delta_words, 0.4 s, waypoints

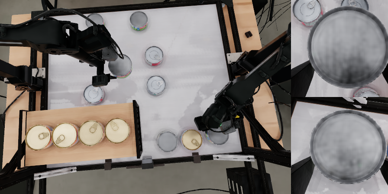R 289 744 0, 14 83 -54, -97 1 -25, 79. L -120 610 225, 45 89 1, 2 0 -100, 78. Camera 789, -1 98 18, 100 1 0

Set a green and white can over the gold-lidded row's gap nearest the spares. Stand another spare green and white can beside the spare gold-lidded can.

R left 3 down 10 near 14 cw 7 close 41 L left 24 up 44 near 115 cw 11 close 41
